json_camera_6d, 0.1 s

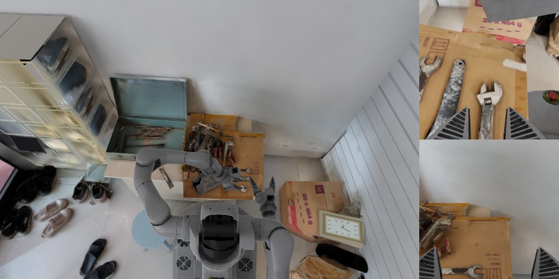R 301 228 1324, 2 -61 79, 100 3 -1, 119. L 171 283 1412, 50 44 74, 10 83 -56, 44. Camera 1411, 0 -54 -84
{"right": {"position": [0.301, 0.228, 1.324], "rotation": [0.023, -0.793, -0.609, 0.999, 0.033, -0.005], "gripper": 0.119}, "left": {"position": [0.171, 0.283, 1.412], "rotation": [0.859, -0.352, -0.371, 0.098, 0.826, -0.556], "gripper": 0.044}}

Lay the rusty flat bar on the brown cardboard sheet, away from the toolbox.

{"right": {"position": [0.301, 0.228, 1.324], "rotation": [0.023, -0.793, -0.609, 0.999, 0.033, -0.005], "gripper": 0.119}, "left": {"position": [0.117, 0.254, 1.393], "rotation": [0.821, -0.500, -0.275, 0.313, 0.798, -0.515], "gripper": 0.045}}
